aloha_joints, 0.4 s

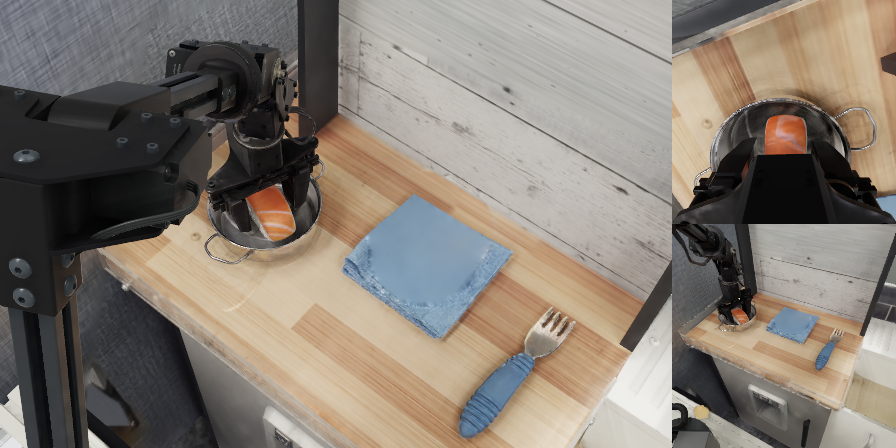R joints 27 23 14 3 52 -44, 307 153 25, -1 0 -100, 94 -33 0, 41. Camera 21 -163 608, 44 36 -82, 64 -77 0
[0.476, 0.408, 0.246, 0.056, 0.900, -0.775, 0.80]

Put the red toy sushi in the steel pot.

[0.475, 0.385, 0.238, 0.061, 0.936, -0.782, 0.80]
